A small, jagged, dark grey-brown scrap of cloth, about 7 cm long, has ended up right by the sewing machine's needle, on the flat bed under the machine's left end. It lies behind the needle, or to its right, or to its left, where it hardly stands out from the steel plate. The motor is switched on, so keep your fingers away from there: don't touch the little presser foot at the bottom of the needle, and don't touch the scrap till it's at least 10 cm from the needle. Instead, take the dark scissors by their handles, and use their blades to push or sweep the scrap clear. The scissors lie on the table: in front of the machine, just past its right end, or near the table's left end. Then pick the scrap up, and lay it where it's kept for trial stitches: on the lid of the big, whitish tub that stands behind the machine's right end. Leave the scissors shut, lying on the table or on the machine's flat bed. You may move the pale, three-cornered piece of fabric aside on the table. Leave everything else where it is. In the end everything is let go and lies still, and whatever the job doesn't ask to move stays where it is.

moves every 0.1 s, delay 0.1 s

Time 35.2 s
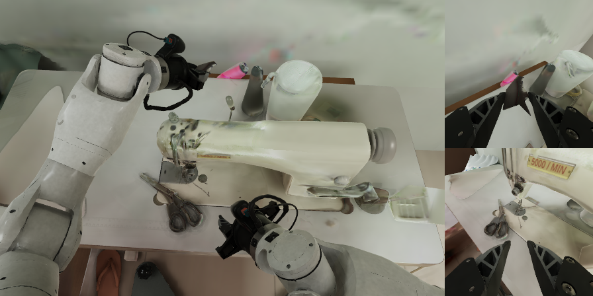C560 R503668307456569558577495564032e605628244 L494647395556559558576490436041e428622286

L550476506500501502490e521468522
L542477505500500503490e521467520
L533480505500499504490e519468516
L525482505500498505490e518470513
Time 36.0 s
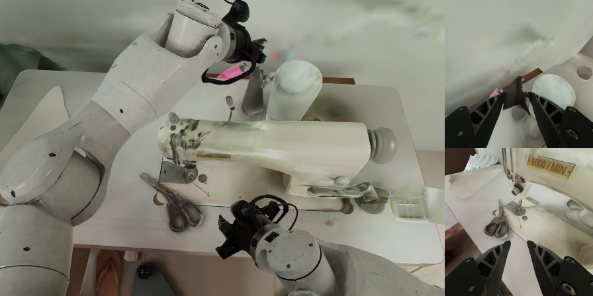C560 R503668307456569558577495564032e605628244 L518633399548565559579498439041e442601297

L500497502e502495501
L499499501
hold
L498499501
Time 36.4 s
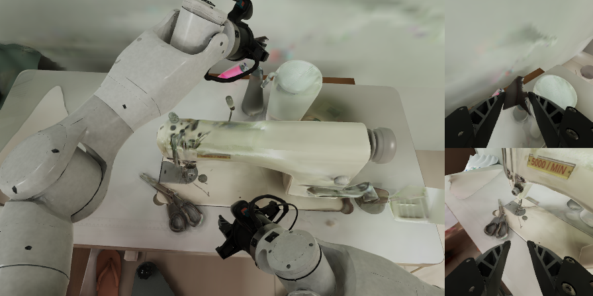C560 R503668307456569558577495564032e605628244 L519632399547565560579499439041e443599298

L498499501
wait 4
L503500499e502500500
L513500497500499499490e506498501
L527500494e513494502
L536501490501499499490e518492502
L538502489501497499490e520490502
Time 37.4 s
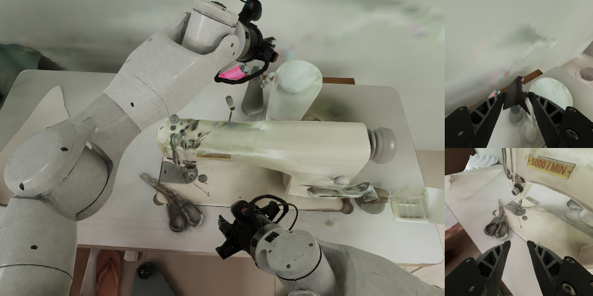C560 R503668307456569558577495564032e605628244 L525632398547564561580498440041e446598298

L538506486500496500490e523489501
L535507485500495501490e525488500
L527509485499493502490e523489499
L521510486499492503490e522489498
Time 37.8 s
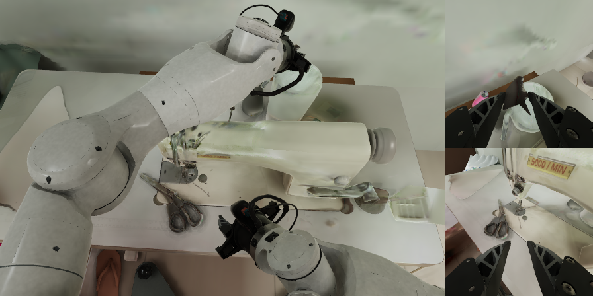C560 R503668307456569558577495564032e605628244 L541636391541565564585497448041e456593299

L515509488499493503490e520491498
L509508491500494503490e514493498
L504504495500496502490e508496499
L503501497e504498499
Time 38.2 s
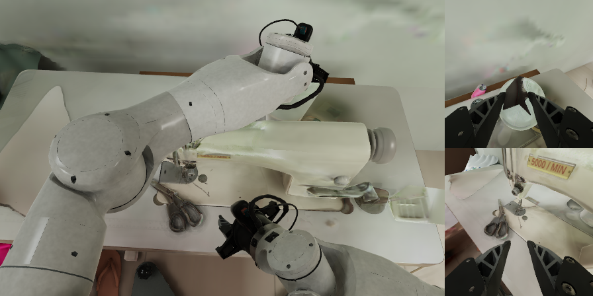C560 R503668307456569558577495564032e605628244 L546639387533567567590500456041e462590298

hold
hold
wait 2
L501506499
L501512498
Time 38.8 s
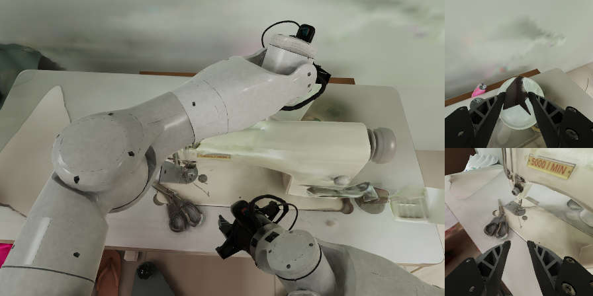C560 R503668307456569558577495564032e605628244 L546639388533567567590500456041e463590298

L501511498
L501512498
L501512498
L500515498
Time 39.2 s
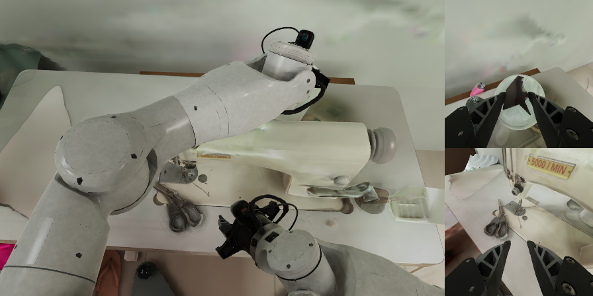C560 R503668307456569558577495564032e605628244 L546642387533567567590500456041e463591298

L500512499
L500507500500500500516
L500504500500500500516
L501502499500501500514
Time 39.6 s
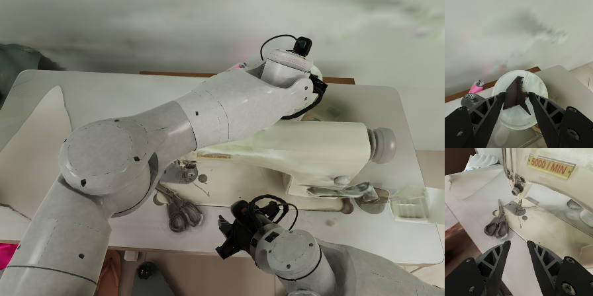C560 R503668307456569558577495564032e605628244 L546645387533567567590500456054e463593298

L501502499
L500502500
hold
hold
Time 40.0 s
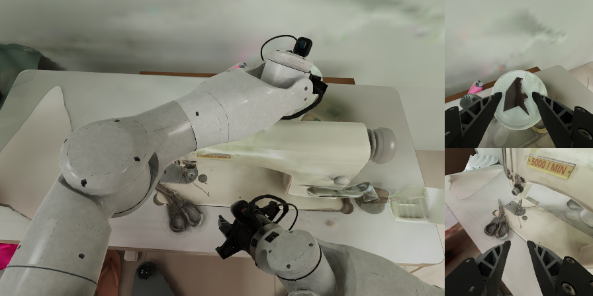C560 R503668307456569558577495564032e605628244 L546646387533567567590500456056e463593298

L499488497
L498475496
L493464484
L487465471
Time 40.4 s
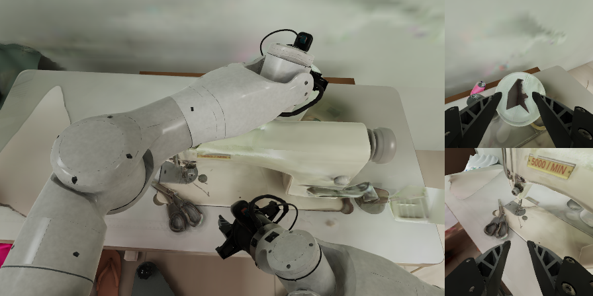C560 R503668307456569558577495564032e605628244 L543639385532567567590500457056e458590298

L486468463
L489468461
L490471467
L491475472
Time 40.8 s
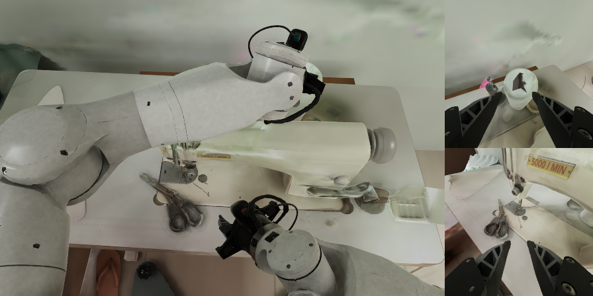C560 R503668307456569558577495564032e605628244 L537627371532567567590500456056e446586299

L496485484
L500493495
L501498500
L501498500
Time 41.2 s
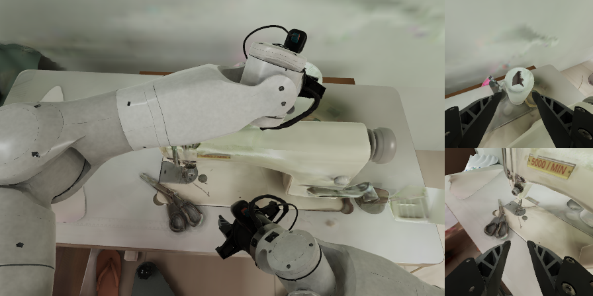C560 R503668307456569558577495564032e605628244 L536624367533567566590500455056e442585299

L501498500
L501498500
hold
hold
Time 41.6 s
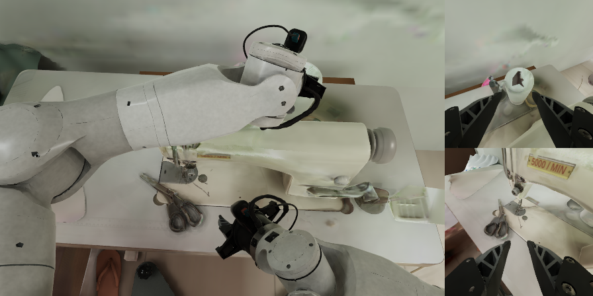C560 R503668307456569558577495564032e605628244 L536624367533567567589500455056e442585299

hold
hold
hold
hold
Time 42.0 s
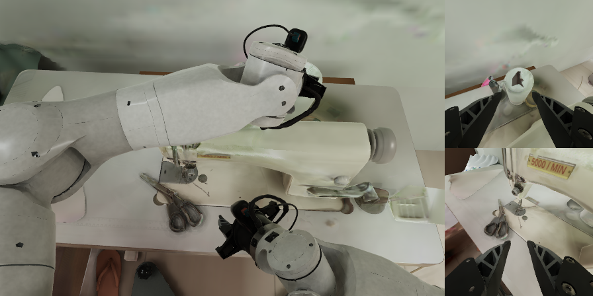C560 R503668307456569558577495564032e605628244 L536624367533567566589500455056e442585299

hold
hold
hold
hold
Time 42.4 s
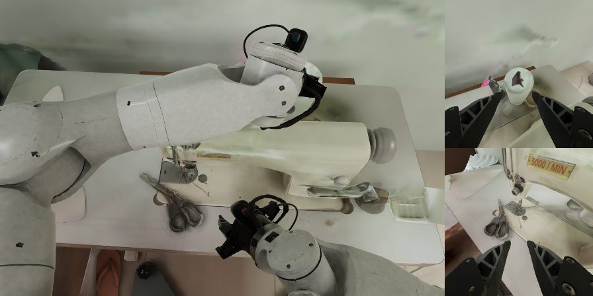C560 R503668307456569558577495564032e605628244 L536624367533567566589500455056e442585299

done
